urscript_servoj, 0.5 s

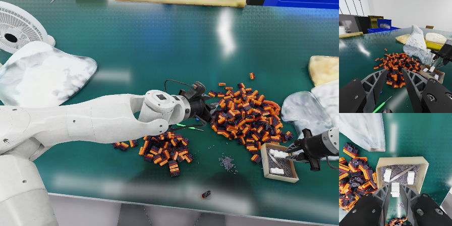R joints -127 48 75 -86 -116 23 -46, 390 -399 79, 9 28 -95, -99 9 -7, 17. L joints -11 -49 13 -112 -107 15 22, 487 -81 242, 57 -69 -44, -75 -65 6, 34. Camera 98 28 724, 56 6 -82, 10 -100 0
servoj([-2.2223, 0.8450, 1.3148, -1.4997, -2.0309, 0.3942, -0.7991]) # right
rq_move(200) # right
servoj([-0.1974, -0.8612, 0.2353, -1.9590, -1.8639, 0.2614, 0.3814]) # left
rq_move(147) # left

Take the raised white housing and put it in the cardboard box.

rq_move(255) # right
servoj([-0.1054, -0.6705, 0.2959, -1.6290, -2.0121, 0.2838, 0.4735]) # left
rq_move(145) # left
